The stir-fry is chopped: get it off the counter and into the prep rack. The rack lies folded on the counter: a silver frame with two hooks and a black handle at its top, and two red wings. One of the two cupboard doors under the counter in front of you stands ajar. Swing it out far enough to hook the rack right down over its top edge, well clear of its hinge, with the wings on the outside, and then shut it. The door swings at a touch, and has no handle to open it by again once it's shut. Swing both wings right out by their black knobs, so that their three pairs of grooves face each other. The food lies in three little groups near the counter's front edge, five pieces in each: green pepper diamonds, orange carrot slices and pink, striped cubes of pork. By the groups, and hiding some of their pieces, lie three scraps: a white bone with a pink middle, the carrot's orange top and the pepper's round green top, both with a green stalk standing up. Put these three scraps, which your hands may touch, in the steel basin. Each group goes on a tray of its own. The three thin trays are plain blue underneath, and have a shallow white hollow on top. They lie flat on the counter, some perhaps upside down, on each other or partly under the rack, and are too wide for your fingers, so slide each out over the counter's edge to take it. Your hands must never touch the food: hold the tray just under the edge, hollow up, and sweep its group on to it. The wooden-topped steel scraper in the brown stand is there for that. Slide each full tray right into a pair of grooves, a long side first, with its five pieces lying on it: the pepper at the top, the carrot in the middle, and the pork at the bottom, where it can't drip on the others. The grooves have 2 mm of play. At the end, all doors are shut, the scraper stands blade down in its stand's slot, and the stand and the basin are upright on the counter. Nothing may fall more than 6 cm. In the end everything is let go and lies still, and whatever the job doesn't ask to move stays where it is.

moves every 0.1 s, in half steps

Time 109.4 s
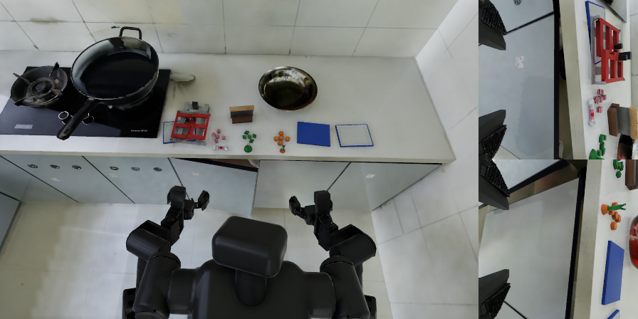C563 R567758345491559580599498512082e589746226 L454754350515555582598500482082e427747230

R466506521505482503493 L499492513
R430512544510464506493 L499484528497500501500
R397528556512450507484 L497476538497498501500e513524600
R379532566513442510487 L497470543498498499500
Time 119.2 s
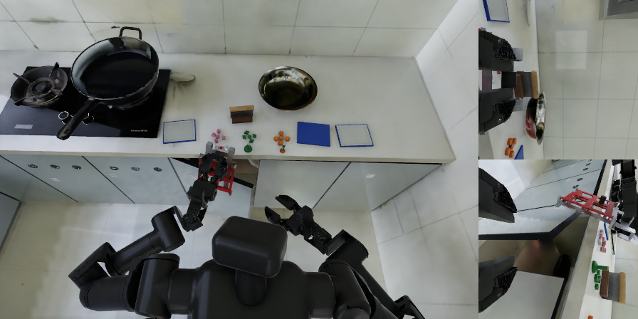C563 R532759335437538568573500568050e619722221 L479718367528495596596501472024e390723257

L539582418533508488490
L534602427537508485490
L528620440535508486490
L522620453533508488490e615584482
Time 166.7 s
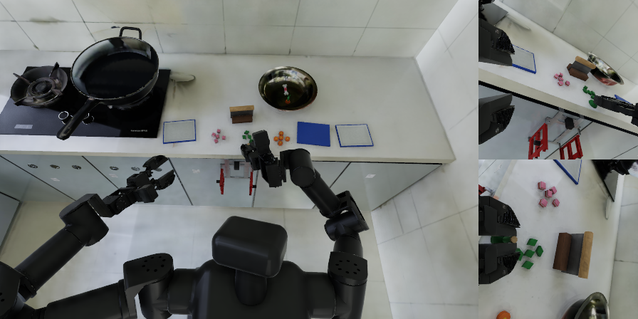C563 R509734388470557577593500536009e589726302 L435723359550542576536570438042e379659237

R500504500498500499491
R498504499498500499491
R498504499500500500491
hold
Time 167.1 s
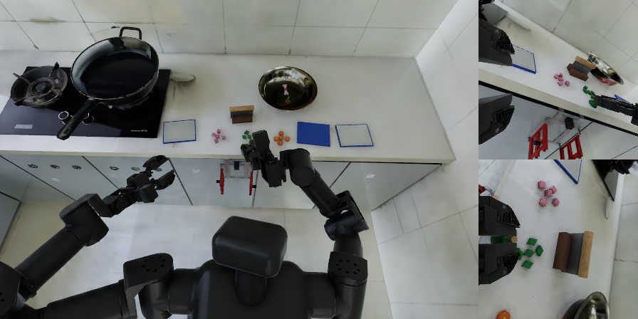C563 R509734388471557577593499536009e589726302 L435723359550542576536570438042e379659237

R499504497
hold
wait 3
R500482500
R502462501
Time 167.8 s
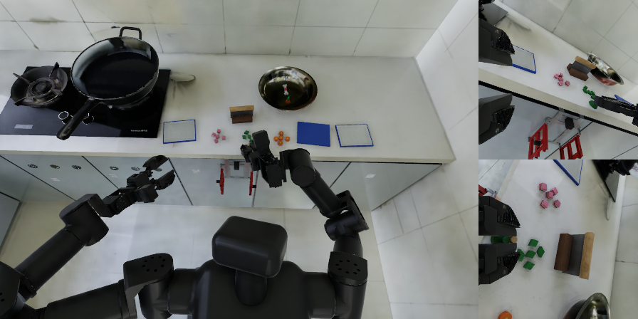C563 R509733387470558576593500537009e589725303 L435722359550542576536570438042e379659237

R516444524502502501491
R530440542503506502491
R556440570504510500491
R573440588504514500491
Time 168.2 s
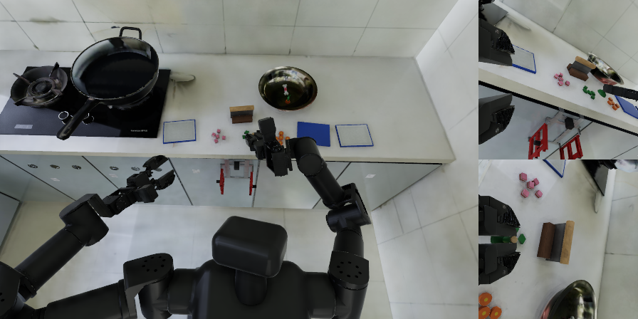C563 R516722396472556578594500533009e590718308 L435722359550542576536570438042e379659237

R586438600506516501491
R582438600506514501491
R585446602504516500491
R585450602504516500491
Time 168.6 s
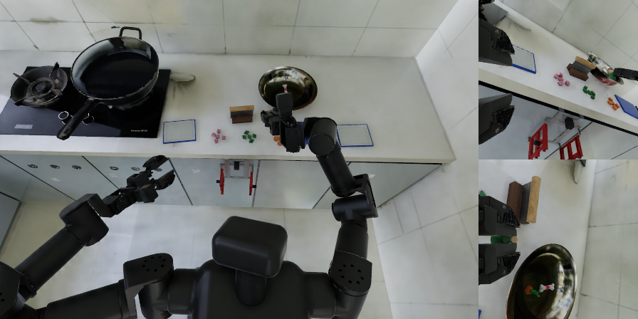C563 R530713414479553582597500525009e592708312 L435722359550542576536570438042e379659237

R589470603504516500491
R588486604506516501491
R588508604504516500491
R588518601504514500491
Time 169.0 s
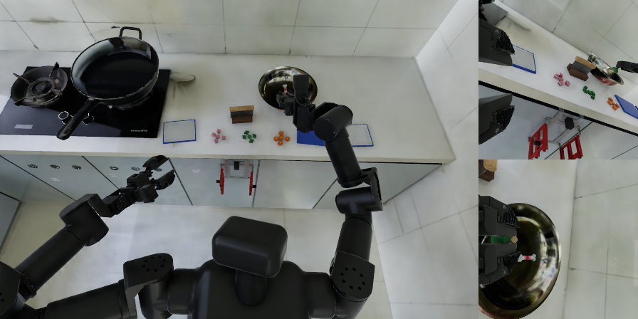C563 R549710437488549586599500514009e592699316 L435722359550542576536570438042e379659237

R586526600503514499491
R586528600503516499491e459462524
R567536586502512501491e452468524
R551548569501510503491
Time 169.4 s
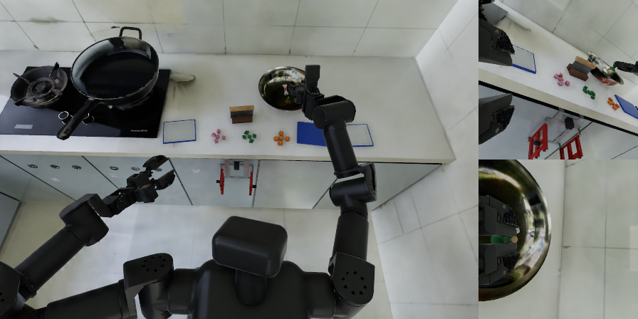C563 R564717456495547588600500506009e585692320 L435722359550542576536570438042e379659237

R531562545500506500491
R513568525
R505556510
R502544504
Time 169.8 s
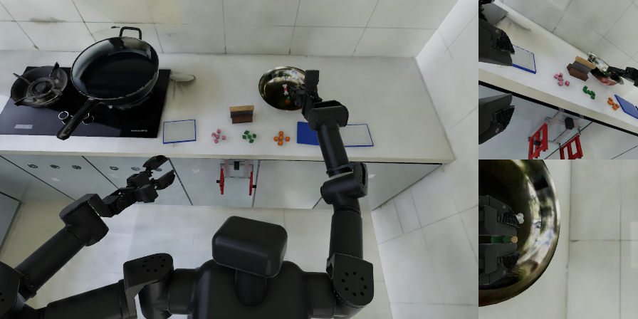C563 R567727461496547588600500504009e579691322 L435722359550542576536570438042e379659237

R501520503
R497508501
hold
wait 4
R497498501500500500516 L530498531498504503500
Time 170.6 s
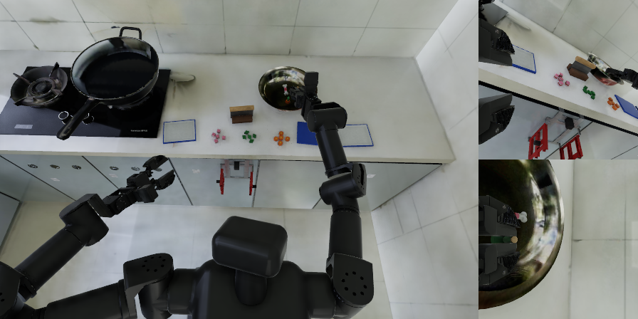C563 R567730461496547588600500504010e578692322 L436723360550543576535570438042e379661239

R498498499500500500516 L562496560497506505500
R500500500500500500514 L589484581501510506500
R503500499500500500506 L593484586500510507500
R504482493 L596482592500510507500
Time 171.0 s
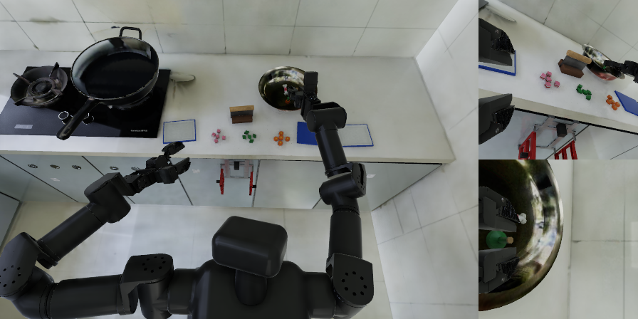C563 R566729461496547588600500504024e579692322 L451723375551547571528570434042e376675257

R504460486 L598478596501510506500
R502438478 L599478599501510506500
R499432471 L598480601500510507500
R508446453496502500500 L599478599502510508500
